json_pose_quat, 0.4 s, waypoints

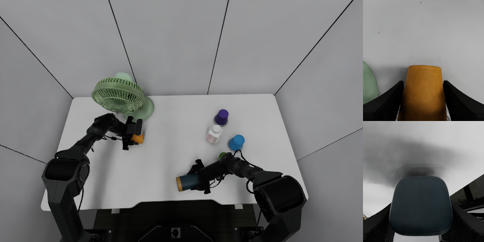R 230 -81 34, -16 61 -78, -98 -22 2, 60. L 442 189 40, 10 -34 -93, -99 6 -13, 60. Camera 79 -19 885, 47 -2 -88, -1 -100 2
{"right": {"position": [0.230, -0.081, 0.034], "rotation": [0.201, -0.733, 0.591, 0.269], "gripper": 0.060}, "left": {"position": [0.442, 0.189, 0.040], "rotation": [0.080, 0.666, -0.724, 0.164], "gripper": 0.060}}

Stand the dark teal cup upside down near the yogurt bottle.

{"right": {"position": [0.230, -0.079, 0.064], "rotation": [0.206, -0.737, 0.583, 0.273], "gripper": 0.058}, "left": {"position": [0.440, 0.190, 0.070], "rotation": [0.084, 0.665, -0.724, 0.165], "gripper": 0.058}}
